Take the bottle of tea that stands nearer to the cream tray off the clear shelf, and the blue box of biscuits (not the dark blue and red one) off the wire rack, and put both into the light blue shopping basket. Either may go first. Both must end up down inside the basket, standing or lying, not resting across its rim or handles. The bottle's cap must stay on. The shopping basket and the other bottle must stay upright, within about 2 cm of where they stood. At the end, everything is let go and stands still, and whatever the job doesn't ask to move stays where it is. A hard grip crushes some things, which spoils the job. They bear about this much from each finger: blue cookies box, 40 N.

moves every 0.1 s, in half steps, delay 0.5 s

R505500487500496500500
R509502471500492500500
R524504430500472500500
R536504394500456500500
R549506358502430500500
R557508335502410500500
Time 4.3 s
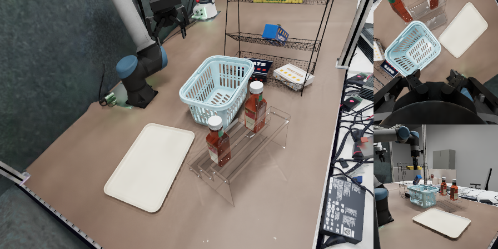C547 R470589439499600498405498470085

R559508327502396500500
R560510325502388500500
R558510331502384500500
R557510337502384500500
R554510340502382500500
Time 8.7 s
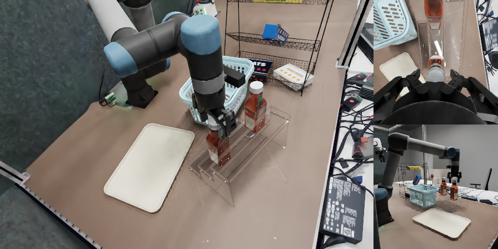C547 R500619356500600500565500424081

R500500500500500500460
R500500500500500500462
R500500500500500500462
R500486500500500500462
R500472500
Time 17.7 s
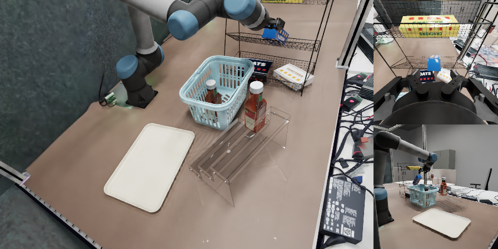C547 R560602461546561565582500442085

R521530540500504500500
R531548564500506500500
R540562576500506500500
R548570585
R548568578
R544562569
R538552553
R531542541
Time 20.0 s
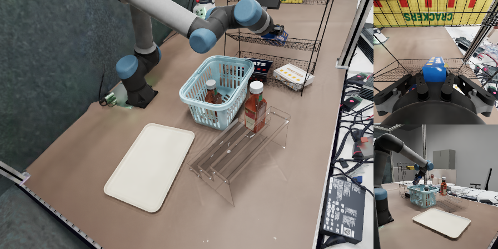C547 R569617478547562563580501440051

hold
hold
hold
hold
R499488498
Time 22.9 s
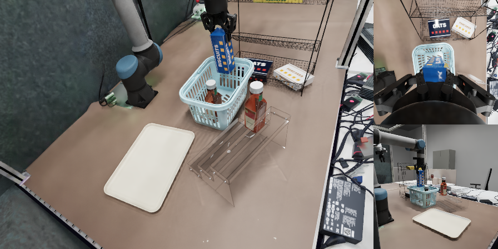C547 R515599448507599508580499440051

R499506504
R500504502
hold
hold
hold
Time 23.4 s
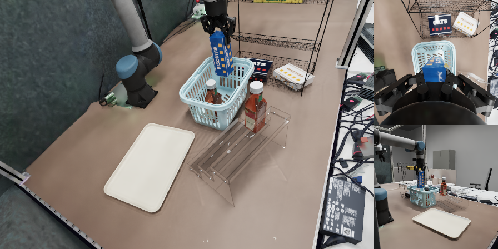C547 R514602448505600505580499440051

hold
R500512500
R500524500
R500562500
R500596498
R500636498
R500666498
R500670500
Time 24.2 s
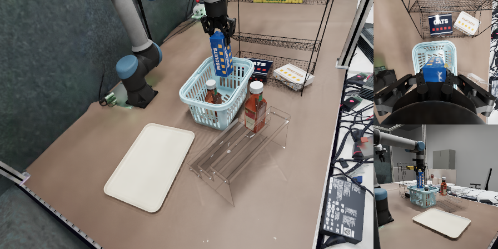C547 R514603449504600506580500440051

R500664500
R500634500
R500608500
R500580500
R500560500
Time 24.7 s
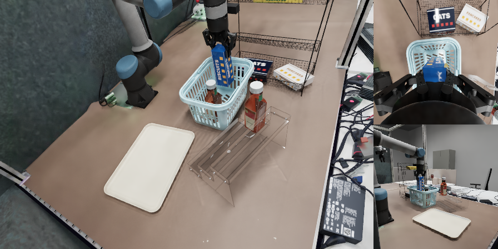C547 R514619449504600506580500440051

R500546500
R500538500
R500526500
R500516500
R500510500
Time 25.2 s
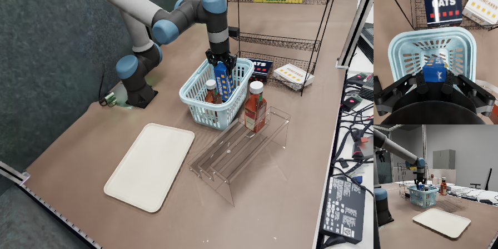C547 R514638449504600506580500440051

R500504500
hold
R500500500500500500534
R500500500500500500534
R500486500500500500534
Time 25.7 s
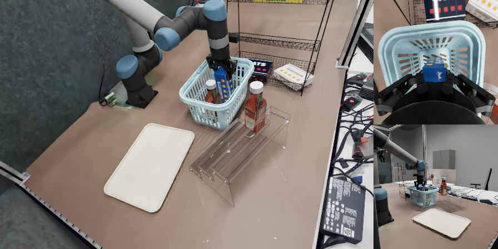C547 R514643449504600506580500440051

R500470500500500500534
R500426500500500500534
R500382500500500500519
R500348500
R500324500
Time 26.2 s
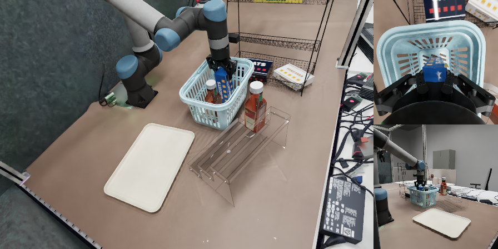C547 R514644449504600505580500440051

R500342500
R500366500
R498408500
R498440500
R498464500
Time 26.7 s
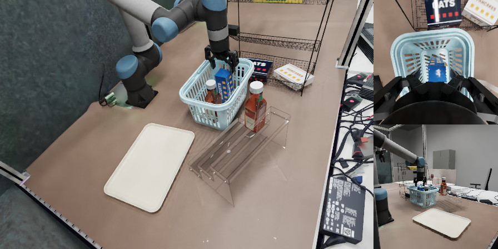C547 R514633449504600506580500440085

R500478500
R500484500
R500488500
R500490500
R500494500
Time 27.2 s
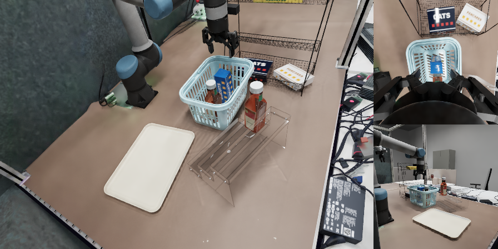C547 R514616449504600506580501440085

hold
hold
hold
hold
hold
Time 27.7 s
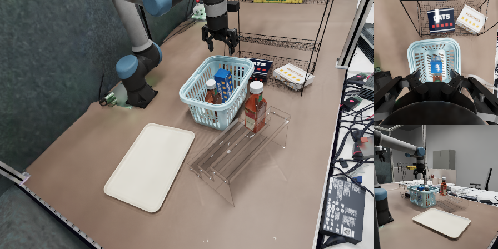C547 R514614449504600506580500440085

hold
hold
hold
hold
hold
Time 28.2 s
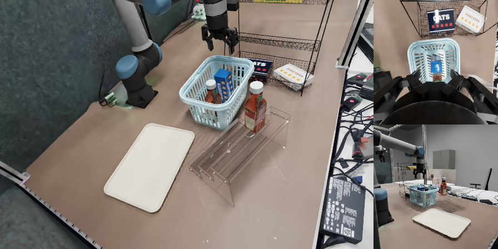C547 R514613449504600505580500440085

hold
hold
hold
hold
hold
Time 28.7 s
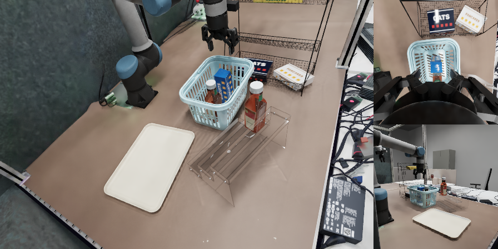C547 R514614449504600505580500440085

done
